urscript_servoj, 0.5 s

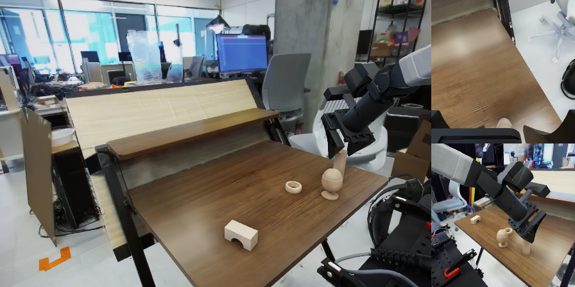R joints -22 136 104 -17 0 0, 531 -218 81, 60 -25 -76, -37 -93 0, 58. Camera 221 419 363, 77 -53 -36, -58 -82 -4
servoj([-0.3882, 2.3692, 1.8137, -0.3049, 0.0012, -0.0063])
rq_move(56)

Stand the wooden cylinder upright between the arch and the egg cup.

servoj([-0.3864, 2.4062, 1.8040, -0.2751, 0.0073, -0.0091])
rq_move(51)
